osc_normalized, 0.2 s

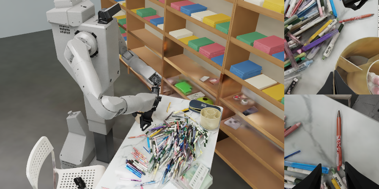R 400 -157 78, -23 -35 -91, -50 84 -19, 34. L 413 34 110, 13 -70 -70, -97 -23 5, 2. Camera 895 -1512 1341, -28 77 -56, 94 35 0

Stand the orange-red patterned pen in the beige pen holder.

[0.006, -0.002, -0.011, -0.005, -0.001, 0.000, 0.24, 0.000, 0.000, 0.000, 0.000, 0.000, 0.000, 1.00]
